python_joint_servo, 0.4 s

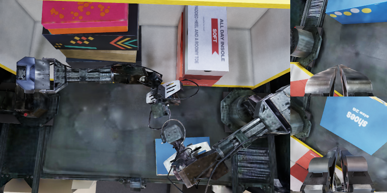R joints 34 8 -5 -7 106 94, -168 -186 213, 29 -22 -93, -46 82 -34, 0. L joints 9 29 -13 -38 38 112, 9 -156 143, -30 -66 -69, -25 75 -60, 0. Camera -147 -29 989, 20 1 -98, 4 -100 0
right.servo_j([0.601, 0.134, -0.086, -0.120, 1.857, 1.641])
right.gripper.move(0.000)
left.servo_j([0.153, 0.514, -0.220, -0.664, 0.658, 1.952])
left.gripper.move(0.000)

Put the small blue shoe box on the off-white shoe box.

right.servo_j([0.745, 0.282, -0.170, -0.180, 1.852, 1.884])
left.servo_j([0.141, 0.579, -0.219, -0.818, 0.674, 2.135])
